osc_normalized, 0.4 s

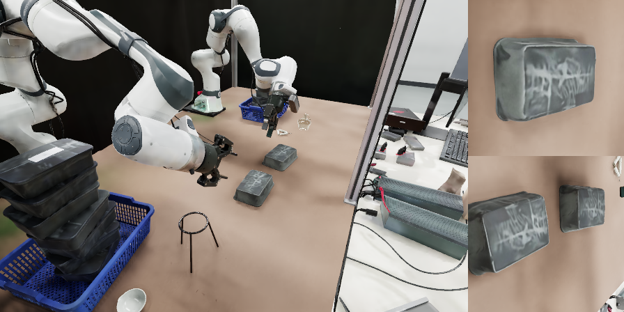R 636 -330 236, 11 80 -59, 10 58 81, 67. L 600 47 174, 3 -69 -72, 3 -72 69, 87. Camera 948 -853 630, -42 75 -51, 87 49 0

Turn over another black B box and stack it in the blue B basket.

[-0.063, 0.145, -0.191, -0.089, -0.378, 0.116, -1.00, 0.026, -0.061, -0.116, 0.103, 0.010, -0.002, 0.32]
